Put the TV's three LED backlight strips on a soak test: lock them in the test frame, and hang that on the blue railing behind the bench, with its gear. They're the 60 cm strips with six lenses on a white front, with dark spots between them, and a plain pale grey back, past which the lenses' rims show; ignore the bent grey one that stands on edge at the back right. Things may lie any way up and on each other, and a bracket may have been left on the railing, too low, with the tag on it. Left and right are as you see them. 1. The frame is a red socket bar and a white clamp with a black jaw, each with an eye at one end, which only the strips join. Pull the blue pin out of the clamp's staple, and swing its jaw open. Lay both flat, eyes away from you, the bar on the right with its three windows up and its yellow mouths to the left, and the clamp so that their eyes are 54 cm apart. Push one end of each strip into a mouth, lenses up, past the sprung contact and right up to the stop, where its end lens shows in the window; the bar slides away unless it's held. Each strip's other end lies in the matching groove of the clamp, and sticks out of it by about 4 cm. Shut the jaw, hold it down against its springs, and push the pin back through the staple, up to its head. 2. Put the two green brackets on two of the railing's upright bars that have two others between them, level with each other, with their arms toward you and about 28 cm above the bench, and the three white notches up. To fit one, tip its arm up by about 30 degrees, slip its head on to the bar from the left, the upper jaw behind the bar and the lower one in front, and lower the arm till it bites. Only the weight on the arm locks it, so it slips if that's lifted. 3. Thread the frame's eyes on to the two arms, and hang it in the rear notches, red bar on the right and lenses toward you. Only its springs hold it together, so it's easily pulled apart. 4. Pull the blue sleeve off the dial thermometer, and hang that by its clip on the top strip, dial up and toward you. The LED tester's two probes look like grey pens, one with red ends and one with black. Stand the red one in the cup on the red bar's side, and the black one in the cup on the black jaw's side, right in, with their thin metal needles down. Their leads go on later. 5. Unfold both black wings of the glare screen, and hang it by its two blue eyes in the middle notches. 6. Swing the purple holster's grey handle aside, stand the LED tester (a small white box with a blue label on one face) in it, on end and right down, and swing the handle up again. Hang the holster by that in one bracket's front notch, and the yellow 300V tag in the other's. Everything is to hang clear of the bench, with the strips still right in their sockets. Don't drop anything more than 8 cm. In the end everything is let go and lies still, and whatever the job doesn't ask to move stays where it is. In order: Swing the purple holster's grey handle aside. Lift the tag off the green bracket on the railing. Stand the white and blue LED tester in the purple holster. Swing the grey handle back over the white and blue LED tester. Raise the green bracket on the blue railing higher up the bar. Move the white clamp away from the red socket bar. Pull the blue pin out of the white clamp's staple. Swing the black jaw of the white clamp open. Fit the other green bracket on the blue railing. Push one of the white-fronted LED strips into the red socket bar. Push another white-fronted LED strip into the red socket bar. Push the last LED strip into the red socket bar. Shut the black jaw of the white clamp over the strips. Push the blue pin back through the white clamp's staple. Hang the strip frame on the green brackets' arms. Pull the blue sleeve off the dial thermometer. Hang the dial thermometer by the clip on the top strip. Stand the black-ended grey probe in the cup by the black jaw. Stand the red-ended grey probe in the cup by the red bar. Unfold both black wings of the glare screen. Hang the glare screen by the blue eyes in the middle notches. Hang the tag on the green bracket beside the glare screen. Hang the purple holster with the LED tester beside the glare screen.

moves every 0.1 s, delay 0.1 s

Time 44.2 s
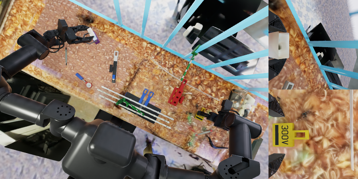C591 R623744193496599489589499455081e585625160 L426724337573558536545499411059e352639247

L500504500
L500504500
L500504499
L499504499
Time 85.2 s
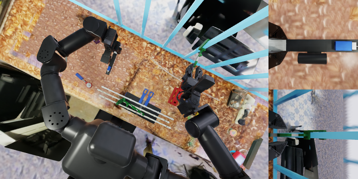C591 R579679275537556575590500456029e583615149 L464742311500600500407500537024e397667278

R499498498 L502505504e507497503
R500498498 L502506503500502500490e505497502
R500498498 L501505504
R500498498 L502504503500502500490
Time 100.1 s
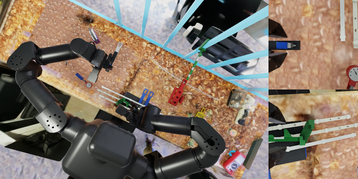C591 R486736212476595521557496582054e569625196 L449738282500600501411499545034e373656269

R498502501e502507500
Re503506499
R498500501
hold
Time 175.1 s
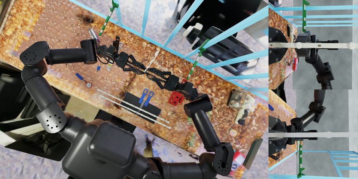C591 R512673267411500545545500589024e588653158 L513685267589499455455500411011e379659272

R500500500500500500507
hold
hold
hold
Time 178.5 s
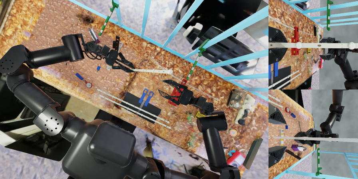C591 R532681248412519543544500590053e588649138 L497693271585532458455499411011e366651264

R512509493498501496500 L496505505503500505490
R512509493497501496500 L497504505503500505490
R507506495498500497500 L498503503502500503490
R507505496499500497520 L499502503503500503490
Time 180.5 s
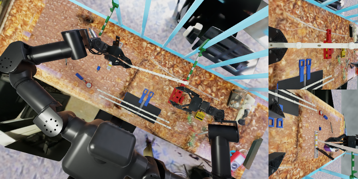C591 R553699236424553538544499590076e586647130 L491708280564570468456500410011e371648269

R511509495497501496500 L499505504503501505490
R510509495498500496500 L498506504503501505490
R511509495498500496500 L499507504503500505490
R512510495497500495500 L498508504503500506490
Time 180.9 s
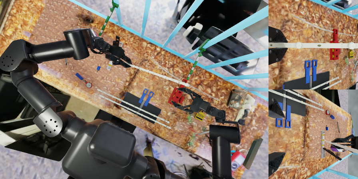C591 R557703234427558536544500590076e586647129 L490710281559575470455500411011e374648271

R512510495497500495500 L498507504503500506490
R511509495498500496500 L499507504503500506490
R510509495498501496500 L499507503503500505490
R510509495498501496500 L499506503503501505490
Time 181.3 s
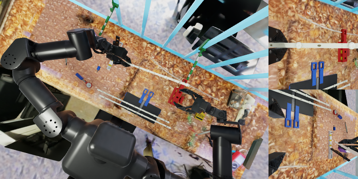C591 R561706232431564534544500590076e586646129 L489714283553581474455500411011e377647273

R510509495498500496500 L498507504503501505490
R510510495497500495500 L499508504503500506490
R511511495497500495500 L498508505503500506490
R510510495497500496500 L499507505503500506490
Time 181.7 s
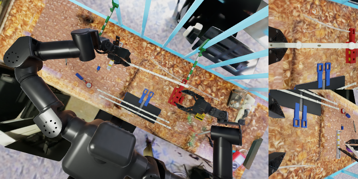C591 R565710230436570532544500590076e586646129 L488717284546586477455500411011e380646275

R509509496498500496500 L498507505503500505490
R509509496498500496500 L499507504503500505490
R510510496498500496500 L498508504503500506490
R511511495497500495500 L499508505503500506490
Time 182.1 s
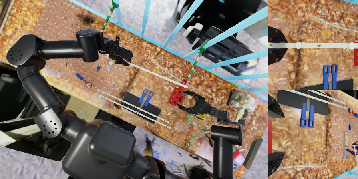C591 R569714229440574530544499590076e586646129 L487720286539590480455500411011e384646277

R510511495497500495500 L498508505503500505490e511504505
R510510496497500496500 L498509504503500506490e510504504
R509510496498500496500 L498509502502500505490
R509510496498500496500 L499508502502501505490
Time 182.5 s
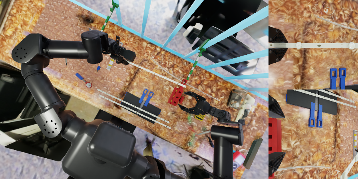C591 R574718227445579527543500590076e586646130 L487723288532593484455500411011e389646279

R509511496497500496500 L497510504503500506490
R510512496497501496500 L499509504503500506490
R510512496498500495500 L499509505503500506490
R510512495498500495500 L498509505503500506490
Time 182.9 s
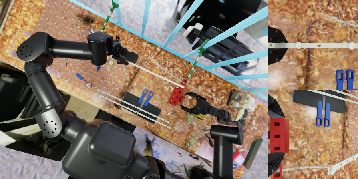C591 R578722226451584524543499590076e586646130 L486727289524596488455500411011e393646280

R509511495497500496500 L498508504503500505490
R509512496497500496500 L499509504503500505490
R509512496497500496500 L499510505503500506490
R508513496497501496500 L499511504503500506490
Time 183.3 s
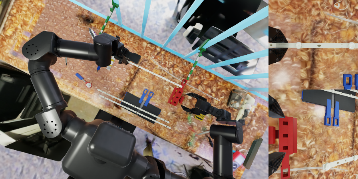C591 R581726224456587521543500590076e586647131 L485731291517598491455500411011e399646282

R508514496498501496500 L498510504503500505490
R507513495498500496500 L498510504503500505490
R506512495497499497500 L498510504502500505490
R505509497498500498500 L499507503502500504490
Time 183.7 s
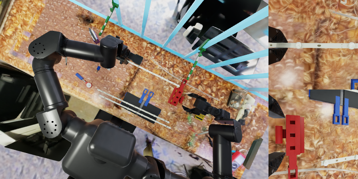C591 R585730223462590519543499590076e586647132 L485735292510599495454500411011e404646283

R504509498498500498500 L498507503502500503490
R503510498 L499508503502500503490
R502510498499500498500 L499510503501500503490
R502509497 L499509502501500503490
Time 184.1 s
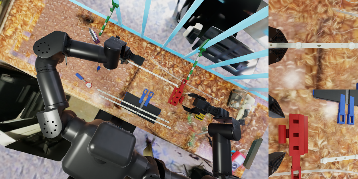C591 R587734223464592518543499590076e587647133 L484738293506600497454500411011e407647283

R500508498499500499500 L499508502
R501507498 L499507501501500502490
R501507498498500499500 L498507502
R502507498 L499506502501500502490
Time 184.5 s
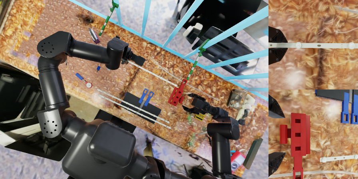C591 R587735222465592517543500590076e587647133 L484740293504600497454499411011e409648284

R501506499 L499505502
R501505498499500499500 L499504501501500502490
R500505498 L498504502
R499505499 L499504502
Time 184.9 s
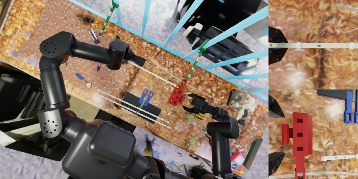C591 R588737222467593516543500590076e587648134 L484742294501600498454499411011e411648284

R500505499 L499504502
R500504499 L499504501501499501490
R500504498499500499500 L499503501
R500504499 L500503500
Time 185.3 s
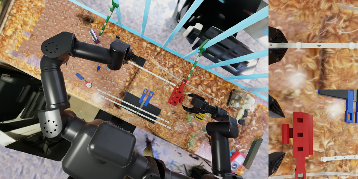C591 R588738222467593516543500590076e587648134 L484744294501600499454500411011e412649284

R499504499 L500502501501500501490
R500504499 L500503501
R501504498 L499503502
R500504499500500499500 L498503502
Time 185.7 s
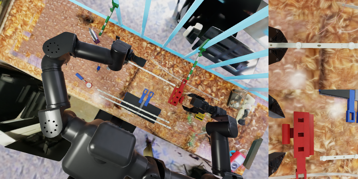C591 R588739222468593515543500590076e587648135 L484745294500600500454500411011e413649284

R500504499 L499503502501500501490
R499504498 L499503502
R500504498 L499503501
R500503498499500499500 L499502501
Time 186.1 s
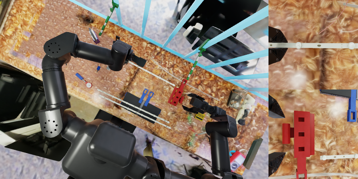C591 R588740222469594516543499590076e587648135 L484745294499600500454500411011e413649284

R500502498 Le504496500
R499502499 Le504495500
L500499503
L500499502
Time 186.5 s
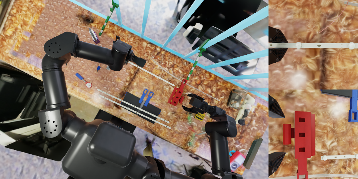C591 R589740222469594515543500590076e587648135 L484746294499600500454500411011e414649284

hold
hold
R499504500
R498507501
R496509500
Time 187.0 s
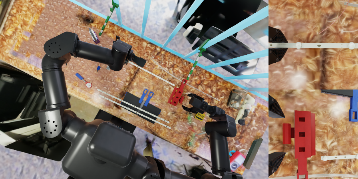C591 R588742222470594515543499590076e587648135 L484746294499600501454500411011e414648284

R496509500
R497508500
R497507500
R497506500
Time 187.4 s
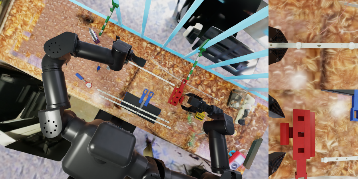C591 R588744222470594515543499590076e587649136 L484746294499600501454500411011e414648284

R498506500
R498505500
R498505499
R498504499
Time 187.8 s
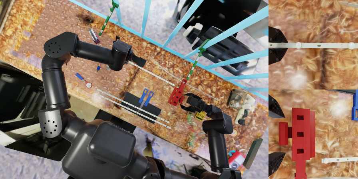C591 R587746223470594515543499590076e588649137 L484746294499600501454500411011e414648284

R498504500
R498504500
R497503500
R498503499
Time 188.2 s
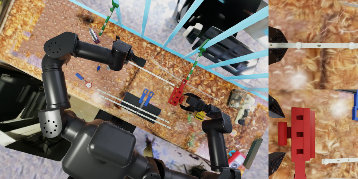C591 R587747223470594515543499590076e588649138 L484746294499600501454500411011e414648284

R498503500
R498503500
R498503500
R498503500
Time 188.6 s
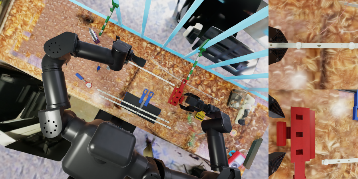C591 R586748223470594515543499590076e588650138 L484746294499600501454500411011e414648284

R498503499
R498503499
R498503500
R498503500
